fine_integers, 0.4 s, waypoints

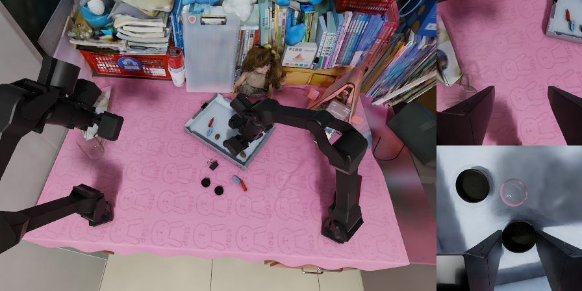R 300 -88 28, 13 13 -98, 70 -72 0, 29. L 187 323 283, 48 -16 -86, -31 -95 0, 51. Camera -183 -1 830, 50 1 -87, 6 -100 2
30028,-8752,2781,-28377,-11511,-2581,2862,18683,32291,28297,29179,-4583,7947,5072

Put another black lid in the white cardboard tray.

30028,-8752,3581,-28394,-11493,-2585,4323,18634,32299,28334,29175,-4585,7948,5103
